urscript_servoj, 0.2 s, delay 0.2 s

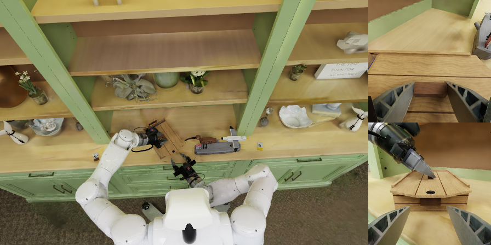R joints -32 -56 -34 -103 52 -34 -58, 452 41 41, 85 50 -14, 51 -86 -1, 59. L joints 31 -42 -21 -71 -46 22 -43, 580 112 73, 37 -67 -64, -86 -50 2, 44. Camera -85 4 1265, 54 -2 -84, -7 -100 -2
servoj([-0.5510, -0.9742, -0.5948, -1.7994, 0.9075, -0.5971, -1.0158]) # right
rq_move(82) # right
servoj([0.5427, -0.7415, -0.3598, -1.2331, -0.8013, 0.3854, -0.7514]) # left
rq_move(125) # left

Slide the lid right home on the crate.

rq_move(78) # right
servoj([0.5398, -0.7474, -0.3568, -1.2191, -0.7979, 0.3832, -0.7570]) # left
rq_move(255) # left
